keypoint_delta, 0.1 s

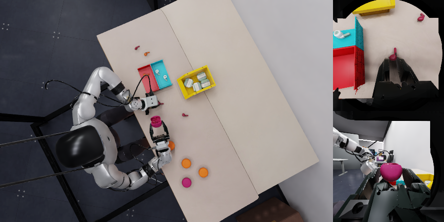R -43 924 18, -24 -26 93, 97 -3 25, 49. L -46 1067 130, 70 70 14, 19 0 -98, 16. Camera 1077, 0 100 8, 100 0 0

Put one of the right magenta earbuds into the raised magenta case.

R500500500542499511458501489 L499491499498501505501501492
